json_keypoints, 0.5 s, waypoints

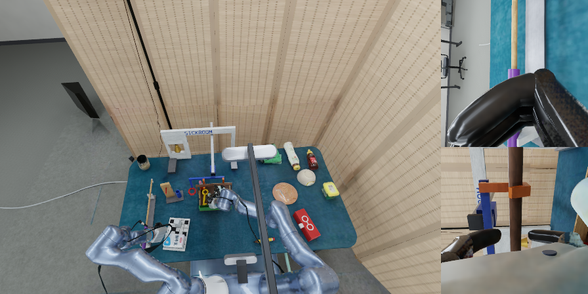R 491 98 187, 100 0 -7, -7 0 -100, 31, tips -7 95 117, -23 118 144, -25 79 89, -39 79 74, -58 82 68. L 311 470 76, 34 73 -60, 4 -64 -76, 38, tips 4 93 125, 24 123 145, 24 77 86, 39 75 74, 56 75 66. Camera -57 62 1249, 62 -1 -79, -5 -100 -3
{"right": {"points": [371.2, 97.7, 195.9, 492.7, 97.7, 212.7, 489.1, 97.9, 162.0], "thumb": [-6.5, 94.9, 117.3], "index": [-22.6, 118.1, 144.1], "middle": [-24.7, 79.0, 88.6], "ring": [-39.1, 79.3, 73.8], "little": [-57.5, 82.2, 67.9]}, "left": {"points": [270.4, 382.7, 148.0, 312.0, 451.6, 54.4, 309.8, 488.7, 98.5], "thumb": [4.2, 92.5, 124.8], "index": [23.8, 123.3, 144.9], "middle": [24.1, 77.3, 86.3], "ring": [39.5, 74.9, 74.3], "little": [56.3, 75.4, 65.8]}}

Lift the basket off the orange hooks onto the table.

{"right": {"points": [384.7, 97.1, 194.6, 506.4, 97.2, 214.1, 502.4, 97.4, 157.9], "index": [-22.6, 117.7, 144.1]}, "left": {"points": [271.6, 381.1, 150.4, 314.1, 447.8, 54.6, 311.3, 489.3, 104.1], "thumb": [4.1, 93.0, 124.3], "index": [23.8, 122.5, 144.8]}}
